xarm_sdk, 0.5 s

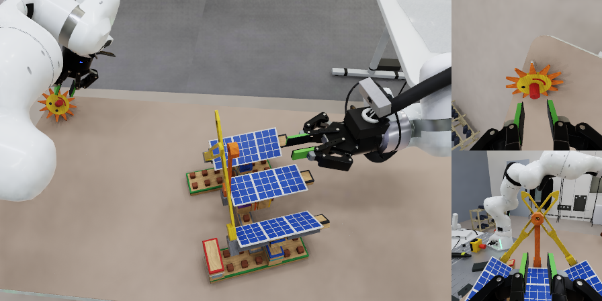R 442 -130 231, -31 95 1, 95 31 2, 30. L 713 493 99, -11 55 -83, 42 -73 -54, 36. Camera 7 -29 738, 63 5 -77, 8 -100 0
right.set_servo_cartesian([441.9, -129.6, 230.9, 67.9, -88.5, -139.8])
right.set_gripper_position(292)
left.set_servo_cartesian([712.9, 492.8, 98.8, -147.2, -8.6, 24.3])
left.set_gripper_position(348)

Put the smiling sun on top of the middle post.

right.set_servo_cartesian([441.9, -129.6, 230.9, 68.8, -88.4, -140.7])
right.set_gripper_position(297)
left.set_servo_cartesian([708.8, 517.6, 62.1, -146.6, -8.8, 23.6])
left.set_gripper_position(355)
